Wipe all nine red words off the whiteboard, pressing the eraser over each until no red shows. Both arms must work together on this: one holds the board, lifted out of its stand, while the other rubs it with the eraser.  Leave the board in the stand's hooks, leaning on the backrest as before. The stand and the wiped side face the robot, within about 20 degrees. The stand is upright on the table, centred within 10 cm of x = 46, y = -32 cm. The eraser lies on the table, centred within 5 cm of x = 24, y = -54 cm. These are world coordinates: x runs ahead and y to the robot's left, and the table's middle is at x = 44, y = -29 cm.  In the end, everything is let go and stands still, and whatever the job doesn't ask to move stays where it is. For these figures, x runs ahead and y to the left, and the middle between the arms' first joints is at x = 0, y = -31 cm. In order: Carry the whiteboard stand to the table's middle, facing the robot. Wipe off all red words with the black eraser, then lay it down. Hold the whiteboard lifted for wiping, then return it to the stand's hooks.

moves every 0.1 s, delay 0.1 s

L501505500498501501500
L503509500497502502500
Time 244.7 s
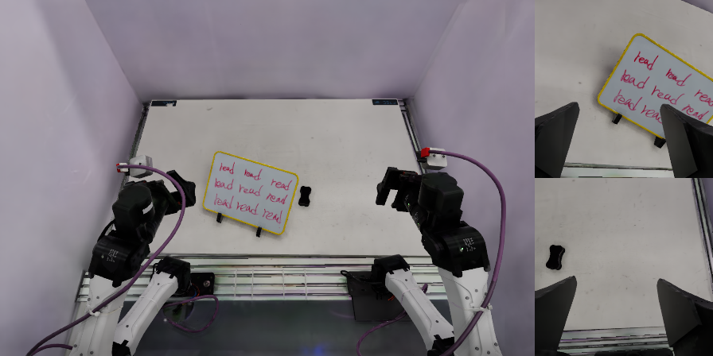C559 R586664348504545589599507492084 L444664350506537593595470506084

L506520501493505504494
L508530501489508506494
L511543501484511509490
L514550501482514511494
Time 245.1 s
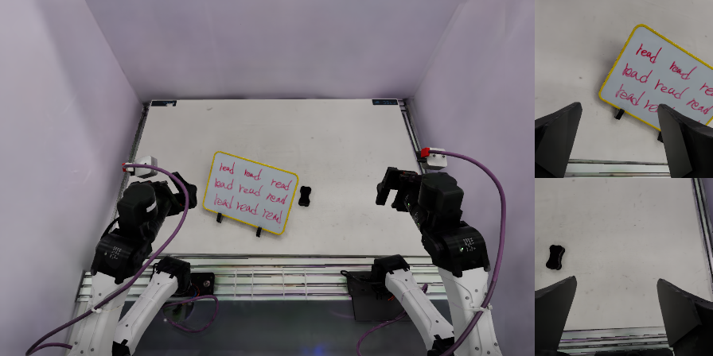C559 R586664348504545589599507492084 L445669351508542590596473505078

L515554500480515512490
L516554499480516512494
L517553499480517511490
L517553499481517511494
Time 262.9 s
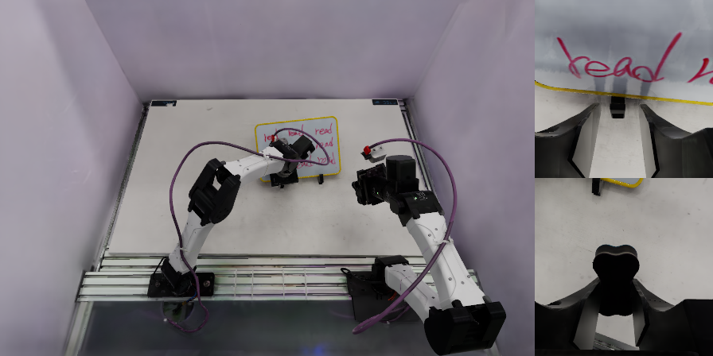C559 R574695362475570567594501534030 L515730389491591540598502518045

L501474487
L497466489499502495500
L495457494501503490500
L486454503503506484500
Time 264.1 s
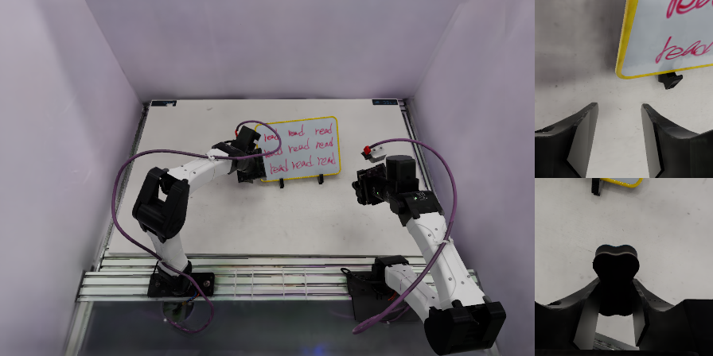C559 R574695362475570567594501534030 L494718389528587541595468502045

L503477525518522472500
L505476525518522471500
L506474525519522471500
L505477523518522471500
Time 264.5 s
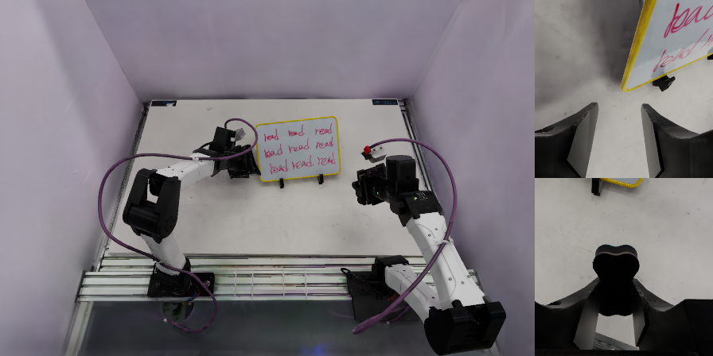C559 R574695362475570567594501534030 L490717395556571543582445484045

L504482521517522471500
L502487518515522472500
L501487516515523472500
L499484516516523472500
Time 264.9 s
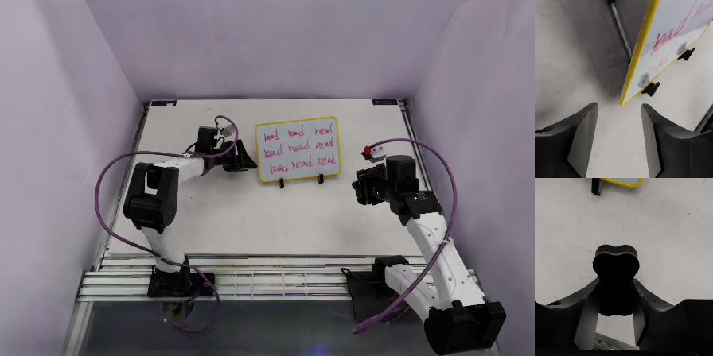C559 R574695362475570567594501534030 L489717400574554540566430472045

L498482515518523472500
L498479516519522472500
L499474518519522472500
L502471517518521475500
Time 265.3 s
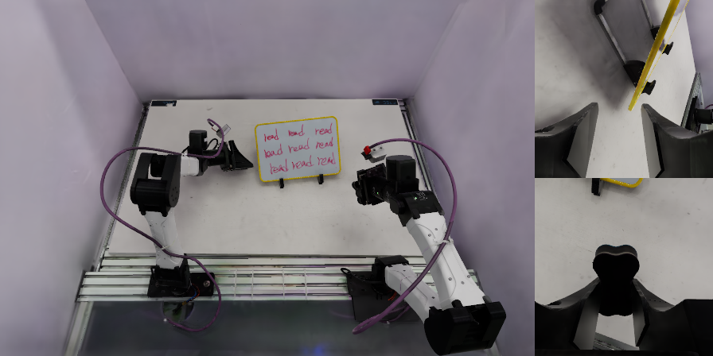C559 R574695362475570567594501534030 L486720404590531532543419460045

L504471514517520478500
L506473508515516484500
L507476504513514488500
L504479502510510493500
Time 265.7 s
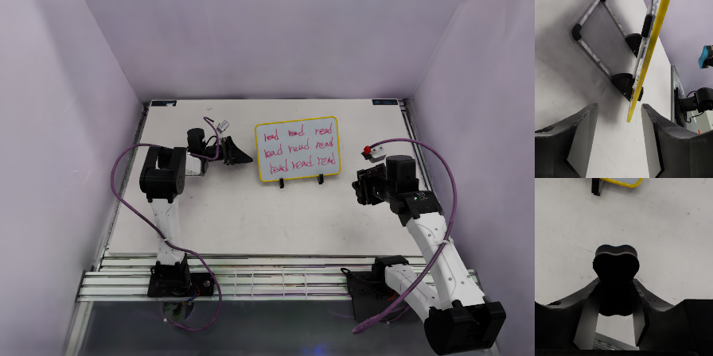C559 R574695362475570567594501534030 L488717409597509521519417448045

L502481502509508496500
L500486501507505498500
L499489501506504498500
L500491501505504499500
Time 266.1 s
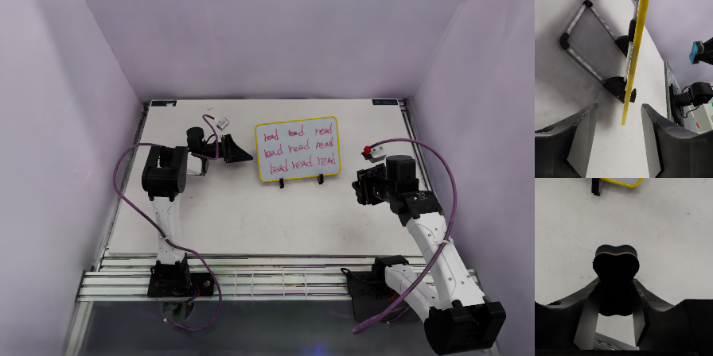C559 R574695362475570567594501534030 L488715409598506518515418445045

L500491501505504499500
L500494501504503499500
L499496501
L500499500
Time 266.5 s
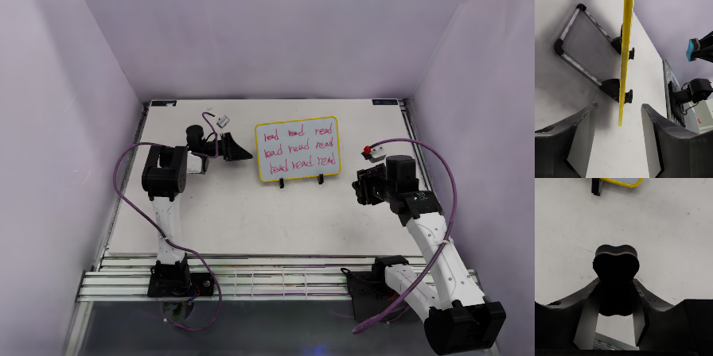C559 R574695362475570567594501534030 L489712409599504515512420441045

hold
hold
hold
hold
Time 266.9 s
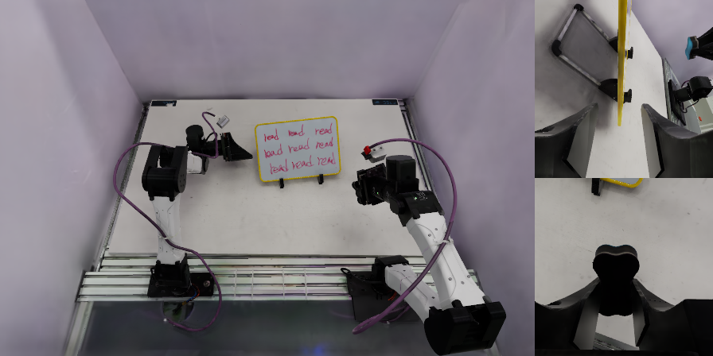C559 R574695362475570567594501534030 L489712409599503514511421440045

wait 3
L506500501500501500500
L512500501
L523500502500504500500
L533501502499507500500
L534501502499507500500
L528502502497505501500
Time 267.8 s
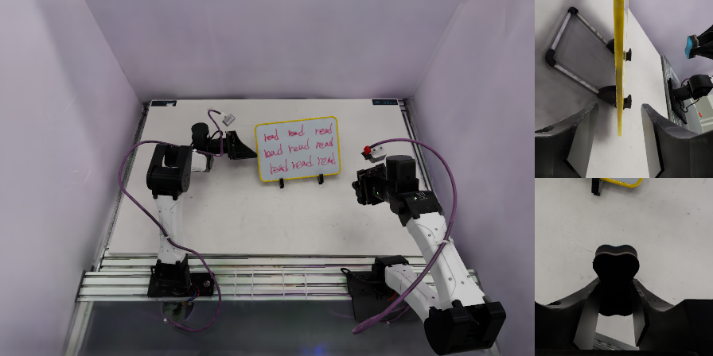C559 R574695362475570567594501534030 L496712410600503508507422437045

L515503500496502501500
L506503501496500501500
L501504501497499501500
L500504501497499501500
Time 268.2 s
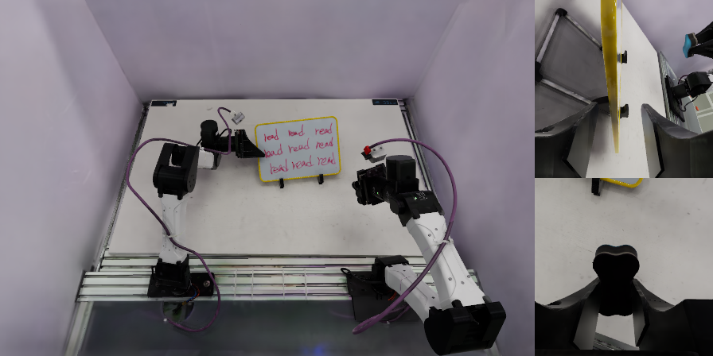C559 R574695362475570567594501534030 L500711410600503505505422438045

L500504501498499501460
L500503501498499501460
L500503501499499501467
L500502502500499500495
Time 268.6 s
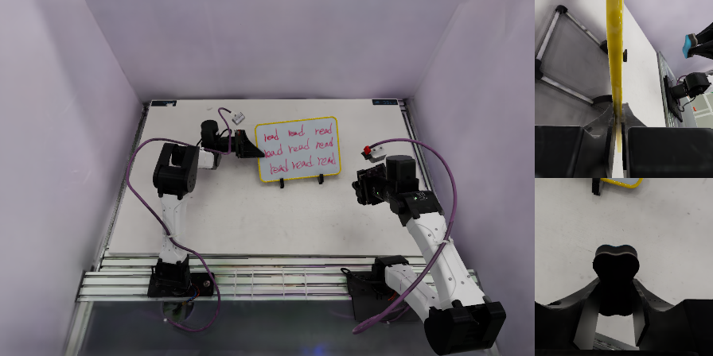C559 R574695362475570567594501534030 L500712410600503505506420440005

L500501501
hold
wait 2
R495498502
R489497505501500500500
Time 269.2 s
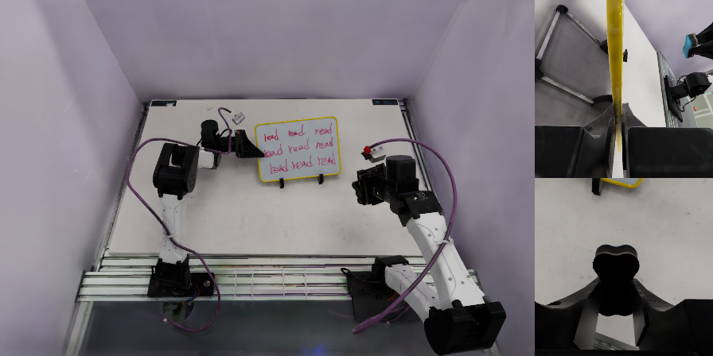C559 R574695362475570567594501534030 L500712410600504505506420440005

R475494511502501500500 L500499502
R463488516504501501500 L500496505500499499496
R450480525507503502500 L499490509500499497496
R444474533510505503500 L499483513500499495496
